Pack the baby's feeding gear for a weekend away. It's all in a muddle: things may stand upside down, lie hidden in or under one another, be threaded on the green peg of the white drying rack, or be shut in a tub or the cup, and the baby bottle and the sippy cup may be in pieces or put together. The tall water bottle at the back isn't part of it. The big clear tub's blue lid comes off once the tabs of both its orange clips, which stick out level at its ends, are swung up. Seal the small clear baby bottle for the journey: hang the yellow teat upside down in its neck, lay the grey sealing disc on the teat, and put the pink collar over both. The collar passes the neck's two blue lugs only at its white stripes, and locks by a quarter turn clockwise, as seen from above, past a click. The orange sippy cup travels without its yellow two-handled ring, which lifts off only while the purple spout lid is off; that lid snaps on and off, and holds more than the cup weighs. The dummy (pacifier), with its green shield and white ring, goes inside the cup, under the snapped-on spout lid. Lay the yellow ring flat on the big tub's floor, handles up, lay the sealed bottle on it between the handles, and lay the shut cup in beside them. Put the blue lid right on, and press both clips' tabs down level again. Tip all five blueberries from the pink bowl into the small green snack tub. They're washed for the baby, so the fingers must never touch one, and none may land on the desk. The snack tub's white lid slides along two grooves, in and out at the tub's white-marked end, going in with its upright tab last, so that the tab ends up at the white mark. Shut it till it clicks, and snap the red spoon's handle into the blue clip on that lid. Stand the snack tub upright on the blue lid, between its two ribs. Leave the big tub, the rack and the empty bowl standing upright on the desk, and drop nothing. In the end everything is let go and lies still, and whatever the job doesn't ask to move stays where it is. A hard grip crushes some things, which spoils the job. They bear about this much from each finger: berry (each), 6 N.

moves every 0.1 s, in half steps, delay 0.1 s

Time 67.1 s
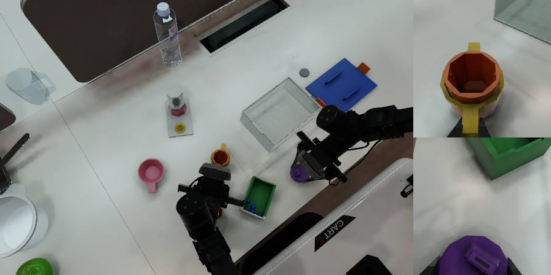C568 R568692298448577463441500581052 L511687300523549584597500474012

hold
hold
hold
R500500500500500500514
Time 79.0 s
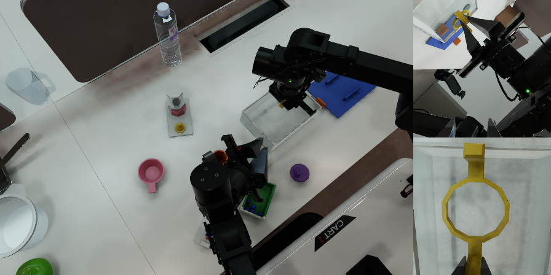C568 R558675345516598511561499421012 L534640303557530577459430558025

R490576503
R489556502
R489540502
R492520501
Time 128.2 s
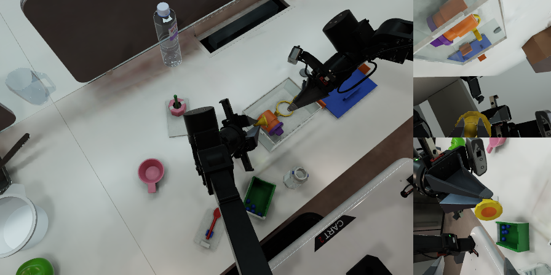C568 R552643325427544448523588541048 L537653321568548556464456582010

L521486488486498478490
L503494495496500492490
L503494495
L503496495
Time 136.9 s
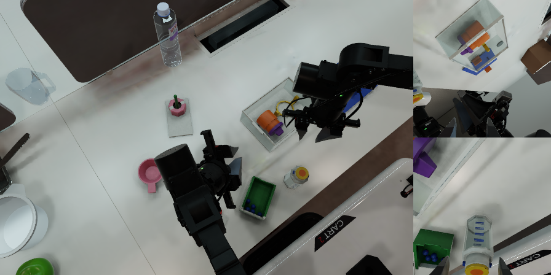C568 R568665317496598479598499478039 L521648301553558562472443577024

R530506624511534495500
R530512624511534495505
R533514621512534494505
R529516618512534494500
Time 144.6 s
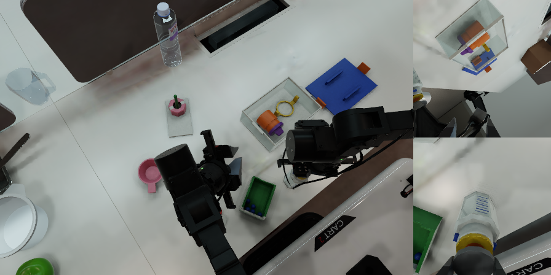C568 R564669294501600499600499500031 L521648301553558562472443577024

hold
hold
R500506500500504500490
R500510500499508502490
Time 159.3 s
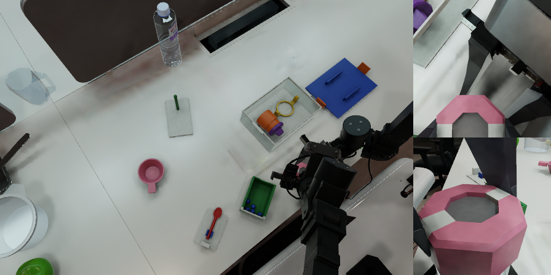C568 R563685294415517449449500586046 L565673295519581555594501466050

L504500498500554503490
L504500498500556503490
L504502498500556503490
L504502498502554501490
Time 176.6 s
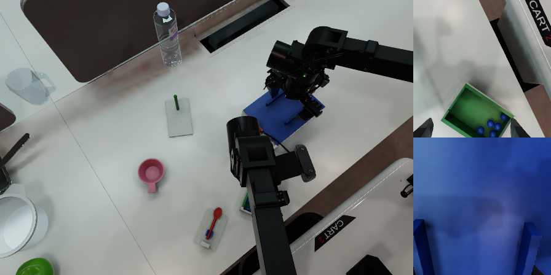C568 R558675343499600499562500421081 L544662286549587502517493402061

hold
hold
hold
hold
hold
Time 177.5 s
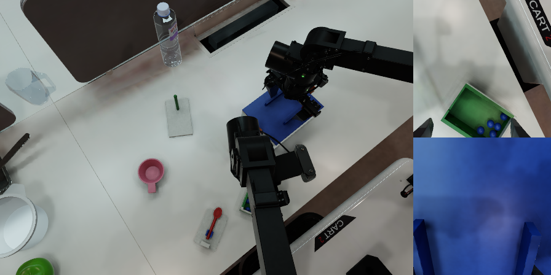C568 R558676343499600499561500421081 L544662286549587502517493402061

R500504500
R501504498
R501504498
R501504498
R501504498
R501504498
R501504498
R501504498
R501504498498500499514
R501504498498500499507
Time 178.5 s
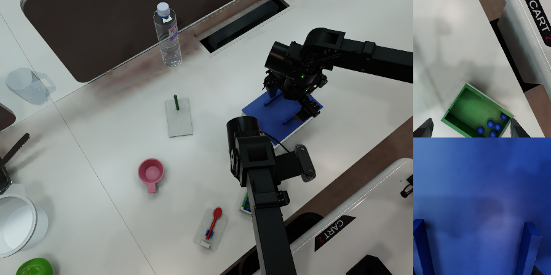C568 R558677343499600499561500421082 L544662286549587502517493402061

R501502498500500500505
hold
hold
hold
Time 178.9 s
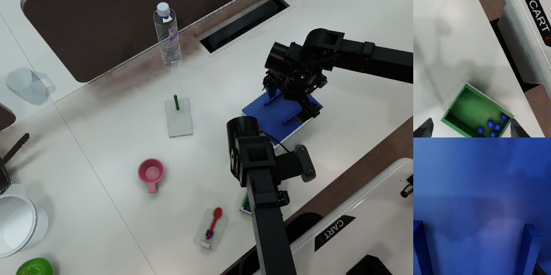C568 R558677343499600499561500421087 L544662286549587502517493402061

R501464498 L497502522491472509490
R501428498 L496504544482446519490
R511418505500504500485 L495506560478430524482
R524432512498510499485 L492508560478422524487
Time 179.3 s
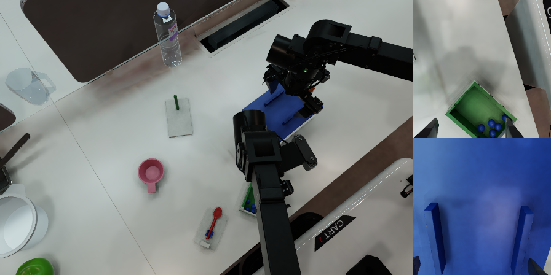C568 R557669344497600500562502421084 L544662291541591505536489408049

R533468519498514496472 L489508561484418523482
R534492524500516497479 L491508562489418522488
R533500526500516500469 L491506562495416518483
R528496530502516504479 L491506562497416518488
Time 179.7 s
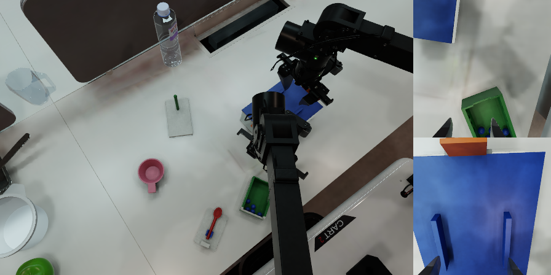C568 R563665346501600498556498417049 L543663302523597512577489437027

R527496531502518504469 L488504562503416517485
R528498530502518504479 L488506562506416516490
R543500540503524502477 L488504562510416514491
R555502551503532502487 L488504562512414514500
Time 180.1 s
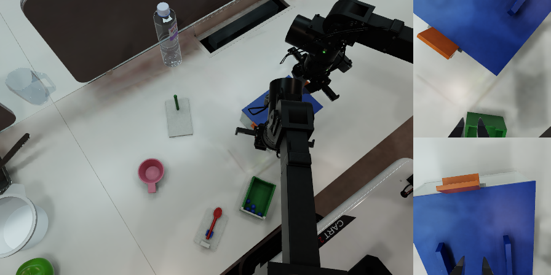C568 R569666351501600498547498412008 L543664313505598519598498482008

R537498538502524504500 L488502562518416510494
R512494518502510504500 L486502561523416509500
R496492502 L486500561528418505500
R496492499 L489498561531418505500
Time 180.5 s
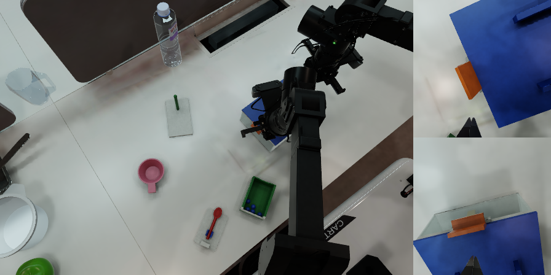C568 R576667357501600498536498407000 L542665323488596527595503532000

R496492502 L488498541521448505500
R498490503 L490498518511476505500
R498492503 L490496508507492505500
R499494502 L493496507505496503500
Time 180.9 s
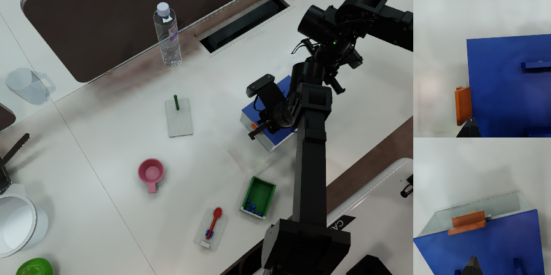C568 R576667357501600499536498407000 L541666329479593531582500557000

L493494507504496505500
L494494505504496505500
L495496504
hold
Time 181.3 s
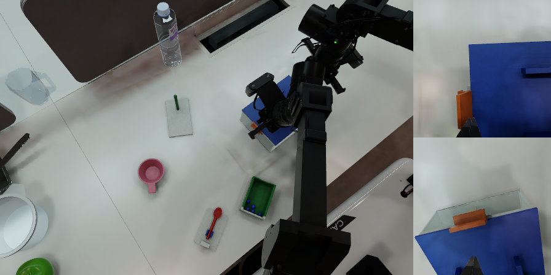C568 R575666357500600499536499407000 L541665329477592533581500558000

hold
hold
hold
hold
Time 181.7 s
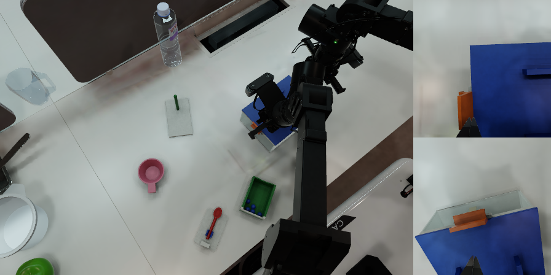C568 R575666357500600499536499407000 L540665330476591533581501558000

hold
R500518503 L502518501
R499536504 L503538500501502498500
R506538509503502500500 L496538495
R511528512 L490520493
R517518517 L484504491
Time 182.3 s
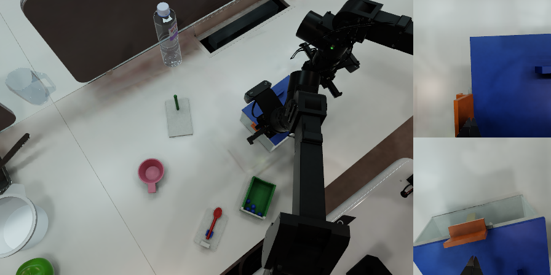C568 R576671357500600499535499406000 L540673328475592531581502558000

R521516519 L482504490
R517518517 L485510490
R515522513 L487514491
R509522509 L492516494
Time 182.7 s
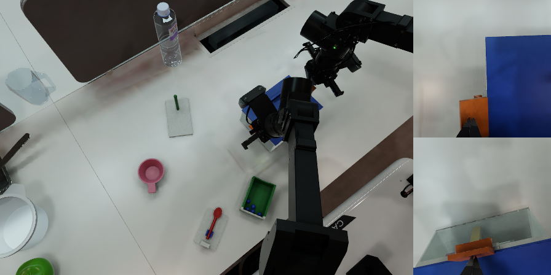C568 R579674360499600500534500406000 L537675326476591533581501559000

R505522506 L497516498
R502514504 L500508500
R503510502 L501506498
R503506502 L502508497
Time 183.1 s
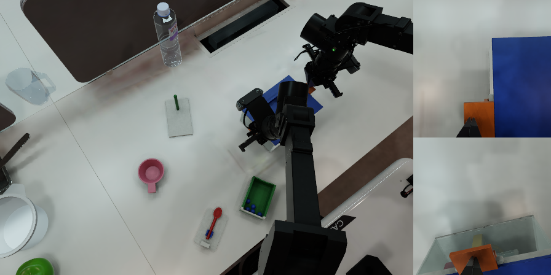C568 R579677361499600500534500406000 L536676326475591534581500559000

R504506501 L502508497
R504506501 L502506497
R504506501 L502506497
R504504501 L503506495
R504504501 L505506496
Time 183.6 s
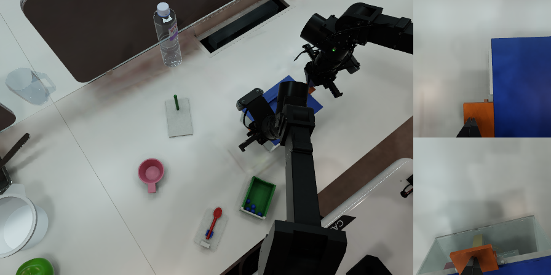C568 R579677361499600500535500406000 L536676326476591534581499559000

R504504501 L503506495
R503504502 L502506497
R503504502 L502506497
R499468492498496499514 L499474484492506497514
R494432481498494499507 L492440473491510496506
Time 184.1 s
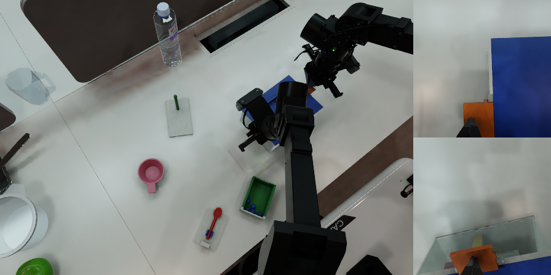C568 R580676361499600500535501406002 L536676326477591534581499558001

R467440435497480505517 L471456430480528493506
R444468395495468507512 L451482399475542490500
R428486373491462509526 L442512381478552487512
R426490375492464511518 L445516383488556486510
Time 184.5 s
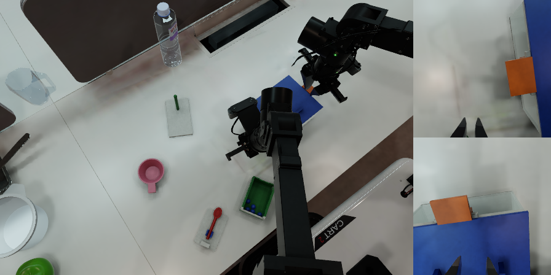C568 R574669349499600500548500412024 L529672311489597523590500543010

R430492377492464511526 L449508391503556485513
R430492377492464511518 L450508397513556485509
R429496379492466511524 L451510399522554486512
R429502382490466510516 L450510401526554487508
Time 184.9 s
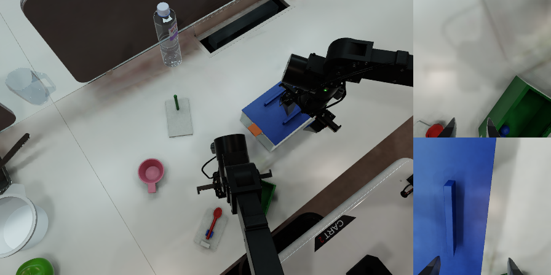C568 R562669326497600495568499427057 L519676287508597523599489513026

R431508386490468510517 L452510405533552491509
R436510389489468509510 L453510406535548495505
R440514394489470509508 L456508413541544504500
R440520397490472508500 L459508412545542509500
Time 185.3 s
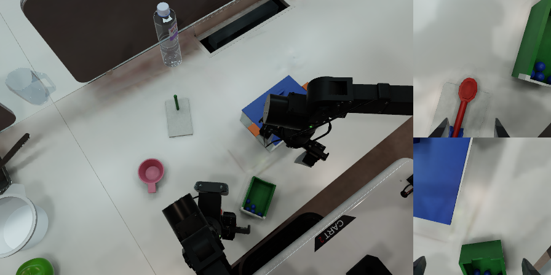C568 R550672306495599491582499443078 L508679267522590537597482484035

R442522401491472509500 L462508415547538513500
R445524400490472508500 L464508416550536516500
R464512436491482506500 L481502450535528513500
R483498469494494505500 L499494487519518508500
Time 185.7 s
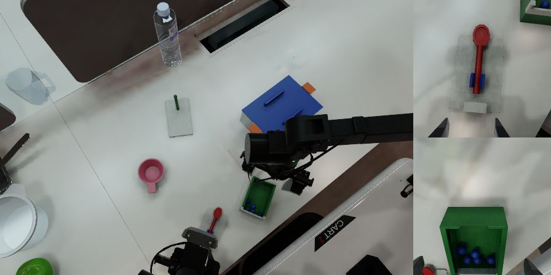C568 R541678289495599487591499458081 L500682250525580555594495465035

R492488490495500504500 L504492505508508503500
R493488493 L502494504
R494488491 L503494502
R495492489 L503494502
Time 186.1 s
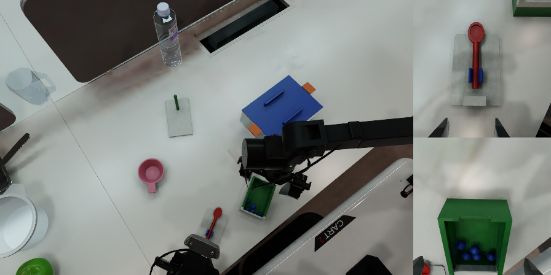C568 R540679288494599486591499459081 L500682249526577558591500460035

R497494490 L500496503
R497494493 L500496503
R498496496
hold
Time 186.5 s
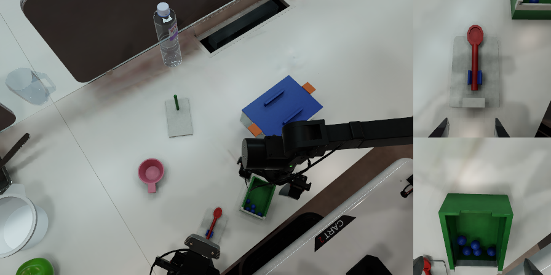C568 R540678287494599484591500459081 L500681249526577558591499460035

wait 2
R500524497 L503522510
R497546493 L506546519
R495550494 L503550520
R491544496 L499540519
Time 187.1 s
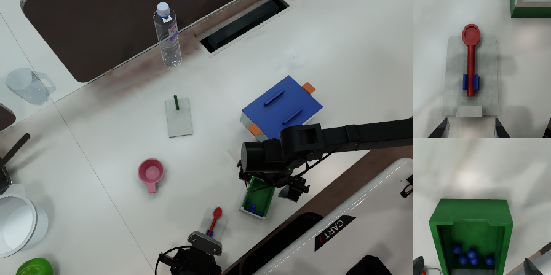C568 R540683286494599484591499459081 L502686251528577558591499459035

R492538497 L500532514
R495532497 L499530512500500503500
R497520498 L498520506
R497510500 L496508502
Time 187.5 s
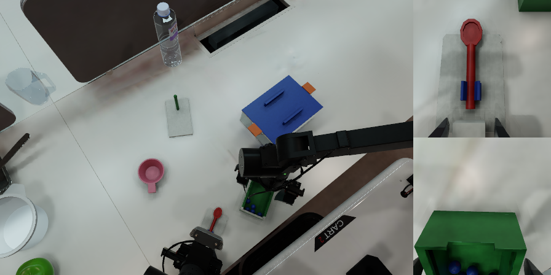C568 R539689286493599484591500459081 L502692254527577558591499459035

R499506502 L497504500
R500506500
R500506500
R500504500
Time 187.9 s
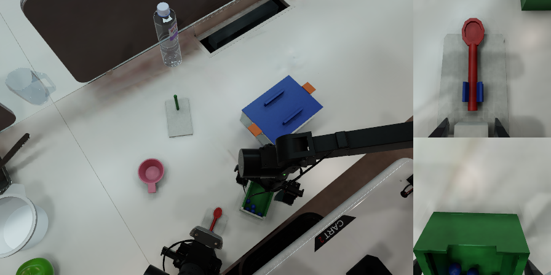C568 R539689285493598484591500459081 L502692254527577559591500459035

hold
hold
hold
hold
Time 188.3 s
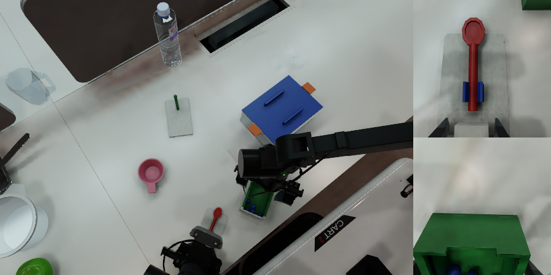C568 R539689285493598484591500459081 L502692254526577559591500459035

hold
hold
R500500500499500502472 L500500500500500500474
R500500500499500502472 L500500500500500500474
R499498502500500503484 L500500500500500500485
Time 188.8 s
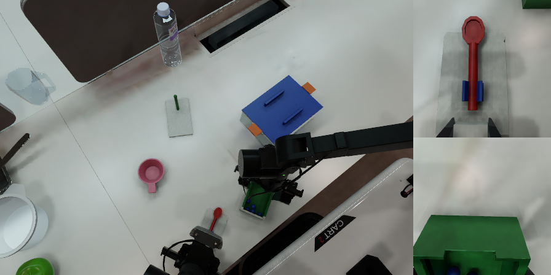C568 R539690285493598484591500459068 L502693254526577558591500459024

R499496502500500503487 L500500500500500500487
R499498502500500500487 L500500500500500500487
R499498502500500500487 L500500500500500500487
R501456506
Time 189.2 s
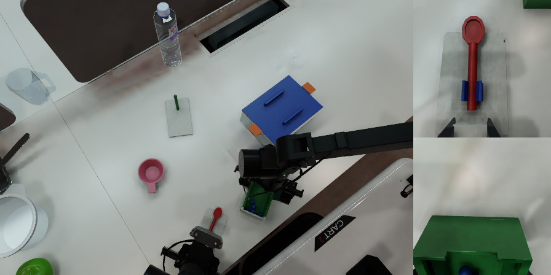C568 R539690285493598484591500459066 L502693254526577558591500459024

R505416511
R517390539500508500490 L504462508
R530386565500514500490 L507426517500504500490
R541396588500520497490 L526426560501512498490
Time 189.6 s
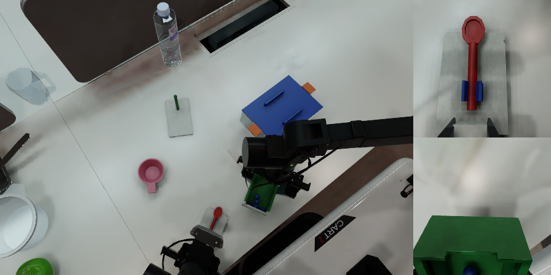C568 R540675289491598484590501457066 L502689255526577558591501458024

R544404597501520498490 L545450595501518496490
R548432605501522496490 L547464614501520496490
R550454616500526497490 L540462621501518498490
R551484619500526497490 L540462621501518498490
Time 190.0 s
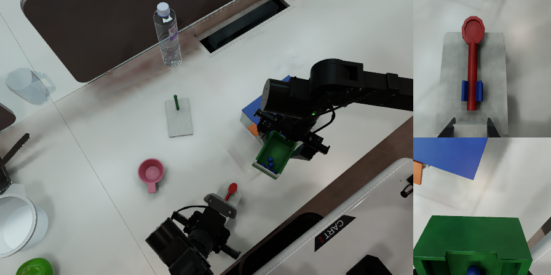C568 R547659309490598486582500443066 L510679273535577553583500445024

R547498621500526500490 L541462622503520500490
R542518610500524500490 L540464616502520501490
R535530603500524503490 L540464614502520501490
R531540595500522503490 L539468605502520501490
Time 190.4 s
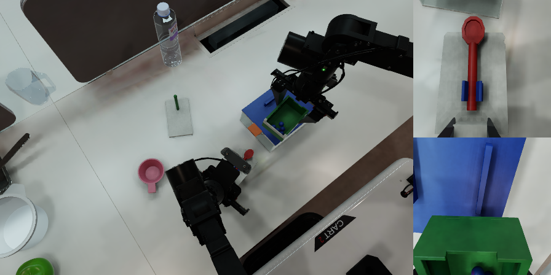C568 R557660332489599488570499428066 L519673296543577547574500433024

R528544593500520503490 L539470598501520498490
R514526554500510503490 L538470592500520500490
R502512518 L537468590500520500490
R495502497 L524478553500512500490
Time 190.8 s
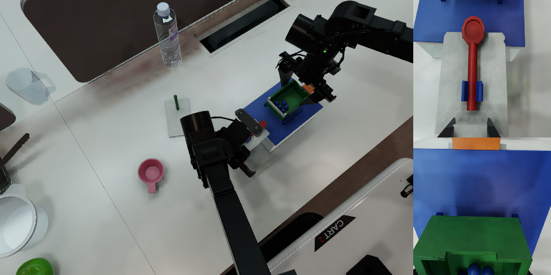C568 R562667347487599490561500421066 L526668316549577541565500424024

R498502496 L508490516
L498494499
L497494500
L498492503
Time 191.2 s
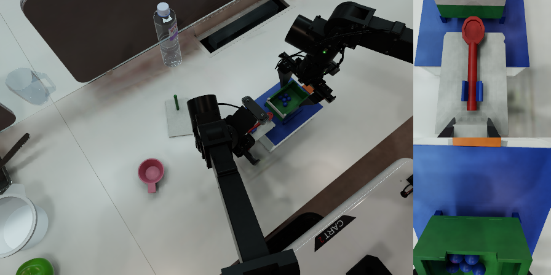C568 R561667346486599490561500421066 L529667319551577538562499421024

L498494503
L499494502
hold
hold
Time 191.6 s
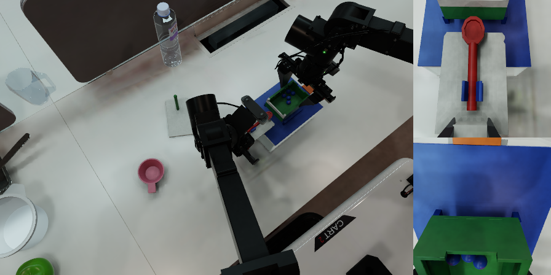C568 R561667346486598489562500421066 L528666320550577539562499421024

hold
hold
hold
hold
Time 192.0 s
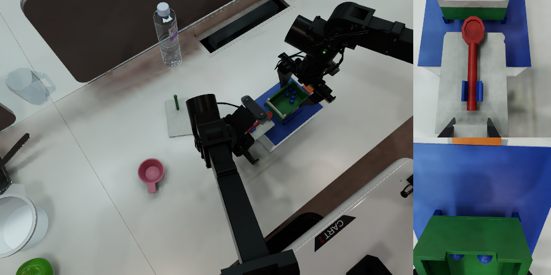C568 R561667346486598489562500421066 L528666320550577539562499421024

hold
hold
hold
hold
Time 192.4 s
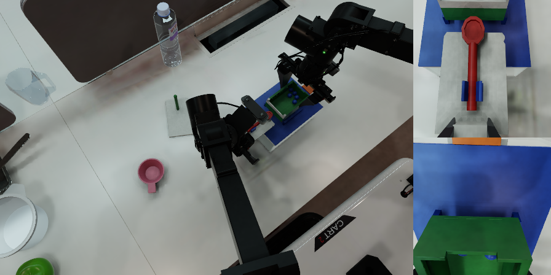C568 R561667346486598489562500421066 L528666320550577539562500421024

hold
hold
hold
hold
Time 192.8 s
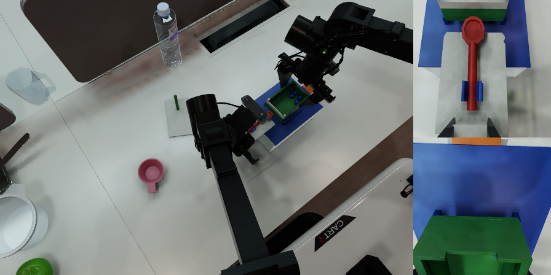C568 R561667346486598489562500421066 L528666320550577539562500421024

hold
hold
hold
hold
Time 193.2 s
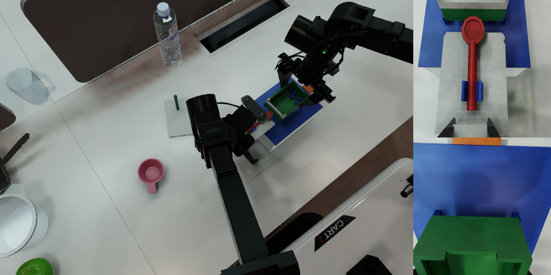C568 R561667346486598489562500421066 L528666320550577539562500421024

hold
hold
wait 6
R500508500499500502490 L505502503
R497516500497500505490 L509504509
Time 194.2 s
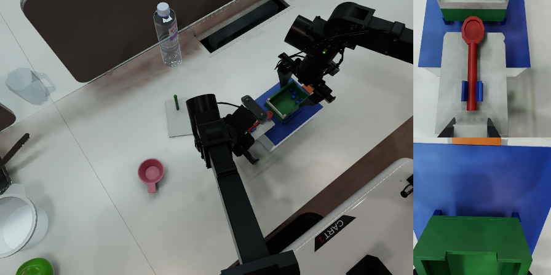C568 R561667346486598489562500421066 L528666320550577539562500421024

R497518500 L509506511
R496516502 L511508512
R497524505 L511510512
R497532505 L510510514
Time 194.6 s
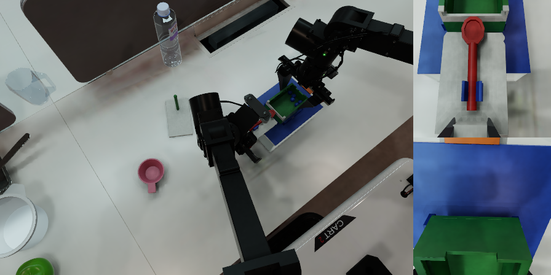C568 R561669346484598488561500421066 L530666321551576539561500421024

R495532504 L505510511
R495530504 L500510507
R497530505 L497508505
R497530505 L498508503
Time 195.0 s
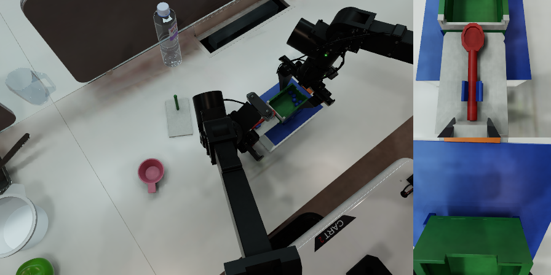C568 R561669345482598487561501421066 L532666322551576540561500421024

R497528505 L498508503
R497528505 L498508503
R497530505 L498506503
R497530505 L499504502
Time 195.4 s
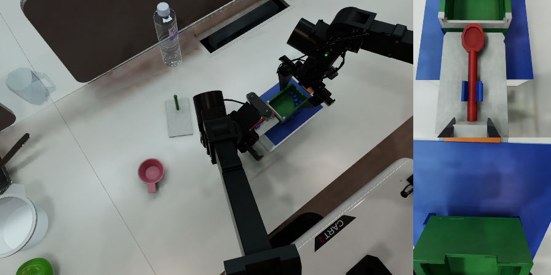C568 R561669345482597487561501421066 L531667322551577539561500421024

R497530505
R497528505
R497528505
R497530505
R497520505 L497500498
R497512505 L493502495
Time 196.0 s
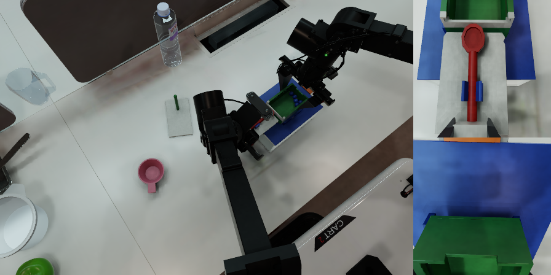C568 R561669345482597487561501421066 L531667323550577540562500421024

R498506506 L496500495
R498498506 L498500496
R500496503
R500490503
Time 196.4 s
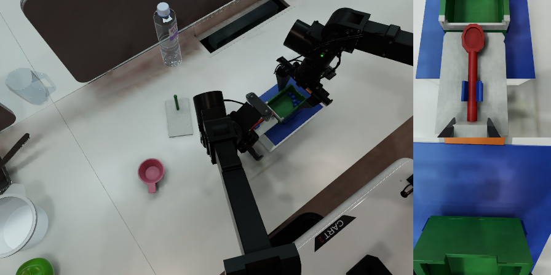C568 R561670346484598487562499421066 L531667322550577539562500421024

R502494501
R503496502
R503496502
R503496502
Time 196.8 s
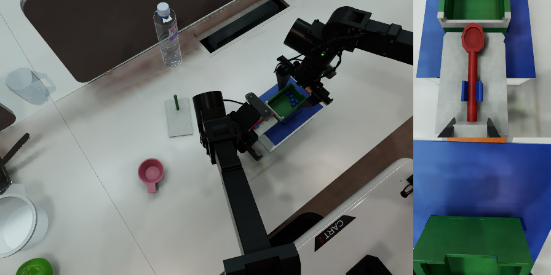C568 R561670346484598487562500421066 L531668322550577539562500421024

hold
hold
hold
hold
